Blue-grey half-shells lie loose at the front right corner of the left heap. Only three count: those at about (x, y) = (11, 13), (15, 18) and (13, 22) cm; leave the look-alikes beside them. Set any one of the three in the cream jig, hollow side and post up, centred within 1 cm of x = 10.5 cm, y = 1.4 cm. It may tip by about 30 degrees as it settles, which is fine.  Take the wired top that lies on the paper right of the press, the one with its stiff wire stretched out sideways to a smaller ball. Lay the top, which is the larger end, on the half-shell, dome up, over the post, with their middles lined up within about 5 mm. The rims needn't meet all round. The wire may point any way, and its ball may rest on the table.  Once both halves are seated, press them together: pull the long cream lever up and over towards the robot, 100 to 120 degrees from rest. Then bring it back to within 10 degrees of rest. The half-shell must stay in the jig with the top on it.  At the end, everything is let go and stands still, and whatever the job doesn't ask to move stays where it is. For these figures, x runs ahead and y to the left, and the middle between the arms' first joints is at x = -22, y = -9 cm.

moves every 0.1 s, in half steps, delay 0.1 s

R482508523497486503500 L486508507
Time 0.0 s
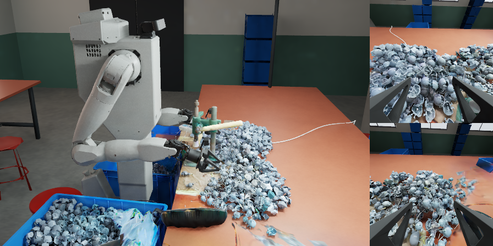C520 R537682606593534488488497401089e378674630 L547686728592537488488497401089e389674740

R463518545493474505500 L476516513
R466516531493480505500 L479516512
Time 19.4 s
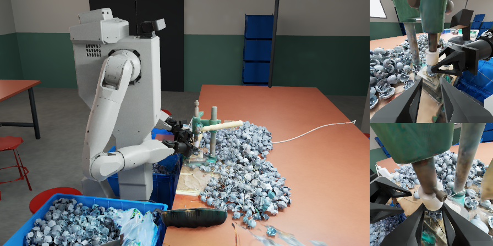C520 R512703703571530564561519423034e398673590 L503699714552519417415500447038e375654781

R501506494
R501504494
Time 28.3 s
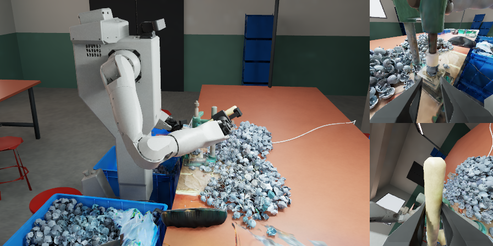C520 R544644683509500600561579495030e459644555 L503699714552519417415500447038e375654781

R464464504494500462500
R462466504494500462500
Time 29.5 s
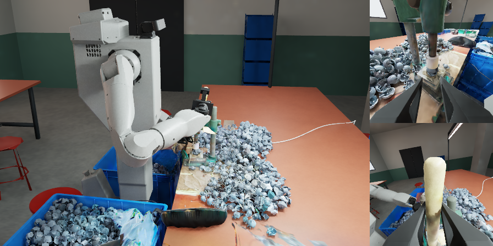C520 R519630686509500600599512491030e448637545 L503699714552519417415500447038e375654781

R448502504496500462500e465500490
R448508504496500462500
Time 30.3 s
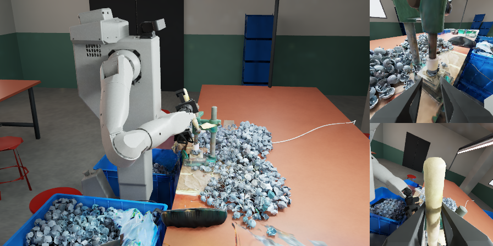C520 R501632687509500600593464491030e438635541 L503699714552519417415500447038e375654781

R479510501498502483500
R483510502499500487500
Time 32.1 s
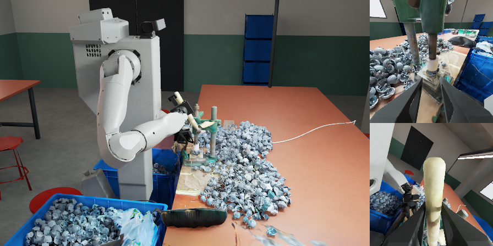C520 R495634688510500599586450491030e433636540 L503699714552519417415500447038e375654781

R542482495504500536500
R548482497504500538500
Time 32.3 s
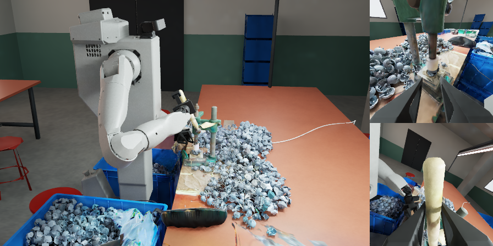C520 R499632688510500599591460491030e436636541 L503699714552519417415500447038e375654781

R550484495504500538500
R552488496506500538500
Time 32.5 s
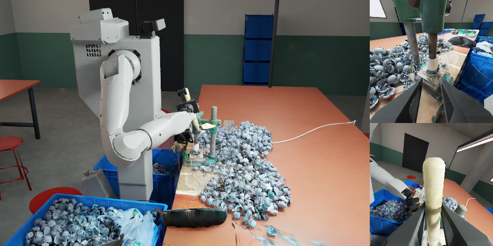C520 R504631687510500599596473490030e438637542 L503699714552519417415500447038e375654781

R552492496504500538500
R552494496504500538500
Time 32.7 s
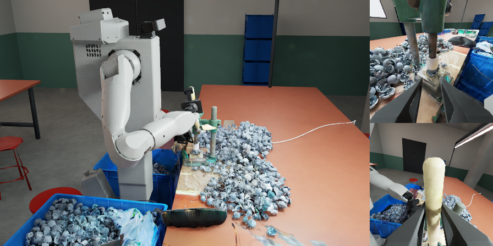C520 R509630687510500599599486490030e441638543 L503699714552519417415500447038e375654781

R552498496504500538500e524522522
R552502496504500538500e521526525
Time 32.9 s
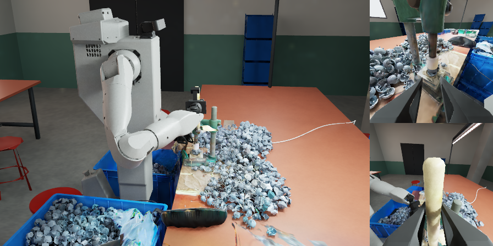C520 R514629686510501600600499490030e444639544 L503699714552519417415500447038e375654781

R554506496505500540500
R554510496505500540500
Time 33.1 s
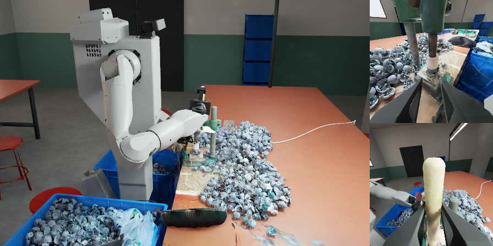C520 R519629686510500600599513490030e446641547 L503699714552519417415500447038e375654781

R552514498503500540500
R550516497504500538500
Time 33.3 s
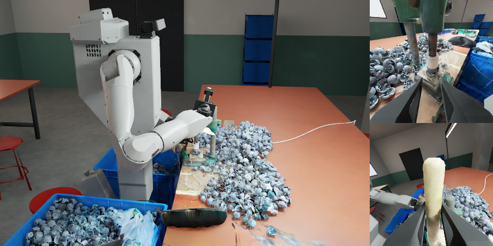C520 R524630685510500600596527491030e448643549 L503699714552519417415500447038e375654781

R548520497504500538500
R548524497504500538500
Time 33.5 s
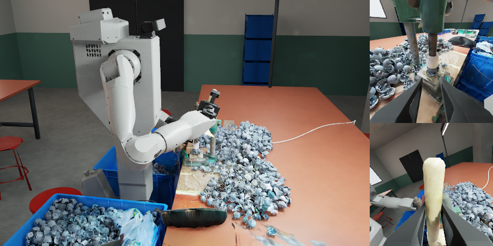C520 R530633685509500600590542491030e451644551 L503699714552519417415500447038e375654781

R546526498503500540500
R544530498503500540500
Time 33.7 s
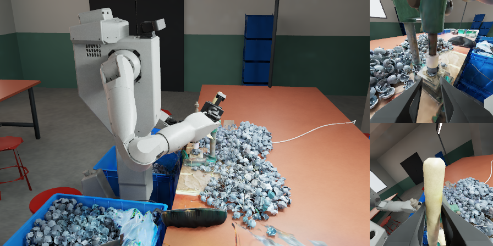C520 R534635684509500600583554492030e452646553 L503699714552519417415500447038e375654781

R542532497503500540500e511528531
R539536499503500540500e509528533
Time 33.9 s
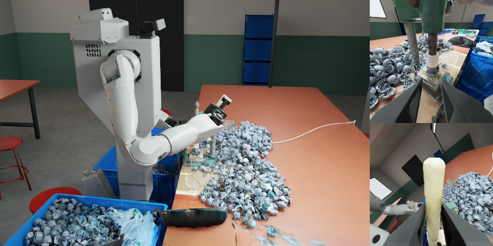C520 R537637684509500600578563493030e453647555 L503699714552519417415500447038e375654781

R537538498503500540500
R533540499504500538500
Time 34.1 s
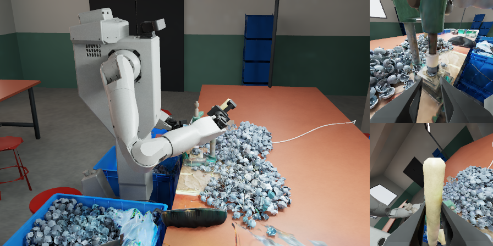C520 R542642683509500600566575494030e455650558 L503699714552519417415500447038e375654781

R531542499504500538500
R529544498504500538500
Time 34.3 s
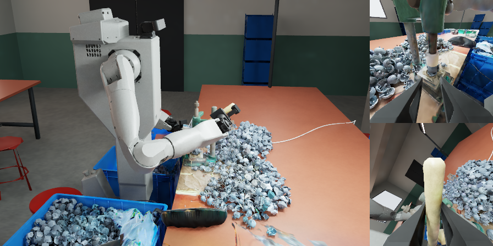C520 R545645683509500600558581494030e455651560 L503699714552519417415500447038e375654781

R525540500502500535500
R516528502503500523500e517490498
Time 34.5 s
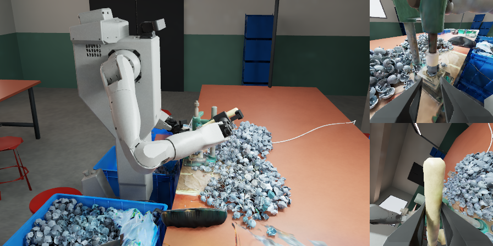C520 R547649683509500600547588496030e456653562 L503699714552519417415500447038e375654781

R510522502502500519500e518484492
R511522498498500518500
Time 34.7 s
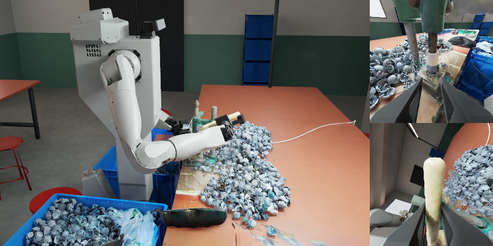C520 R549653683510499600538593497030e457652562 L503699714552519417415500447038e375654781

R508520500498498516500
R508516500503500515500
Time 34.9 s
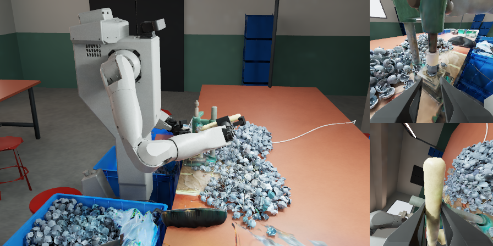C520 R549654683509501600534594496030e458651561 L503699714552519417415500447038e375654781

R508514502501500513500e516484491
R506514501501500513500e520478486
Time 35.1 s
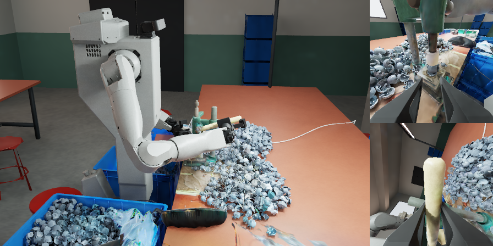C520 R550656683510499599528596498030e459651561 L503699714552519417415500447038e375654781

R506512499500498510500
R504512501500498510500
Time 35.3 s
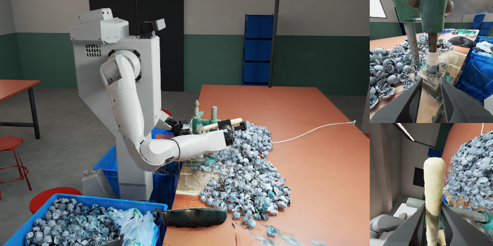C520 R550657683510500600525597498030e460649560 L503699714552519417415500447038e375654781

R504510501500500508500
R504504501e512486492
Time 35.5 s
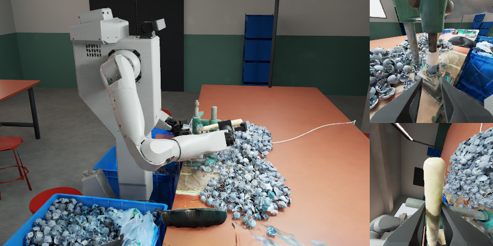C520 R551659682509500600522598498030e461649560 L503699714552519417415500447038e375654781

Re512486492
hold
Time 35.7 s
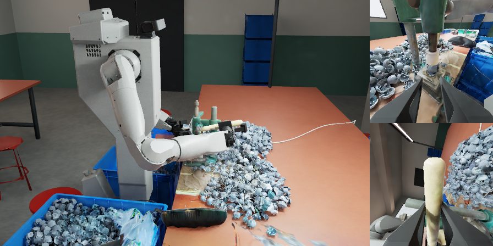C520 R551659682509499600521598499030e462648560 L503699714552519417415500447038e375654781

hold
hold
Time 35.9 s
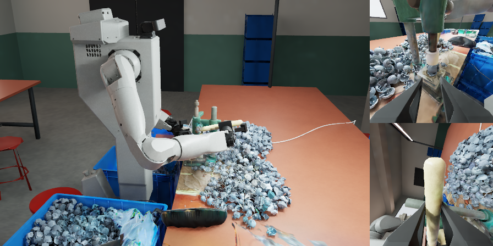C520 R551659682509500600521598498030e462647559 L503699714552519417415500447038e375654781

R502498502500500500522
R500498502500500500522
